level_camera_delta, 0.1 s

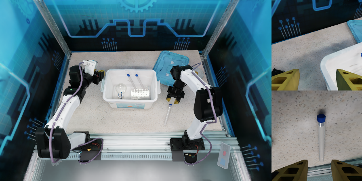R 229 862 414, -13 96 -26, 93 2 -37, 26. L -223 708 545, 39 36 85, 91 0 -42, 43. Camera 959, 0 87 50, 100 0 0

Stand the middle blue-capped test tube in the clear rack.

R500509508509498497500 L500500500500500500499
